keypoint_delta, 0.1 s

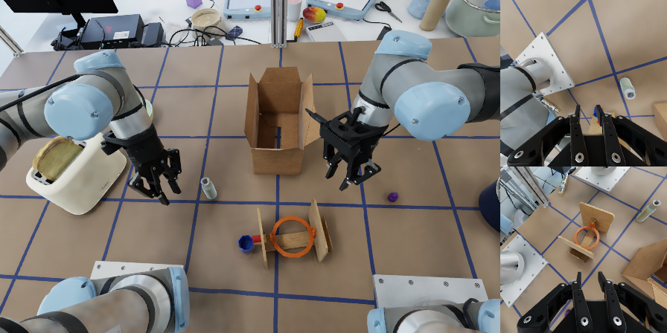R 156 603 297, -22 93 -30, -59 11 80, 39. L -238 591 268, 18 88 -43, 48 31 82, 36. Camera 775, -7 87 49, 100 8 0

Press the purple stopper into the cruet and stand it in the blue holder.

R516510511502496494501496481 L487492505494499496491505508
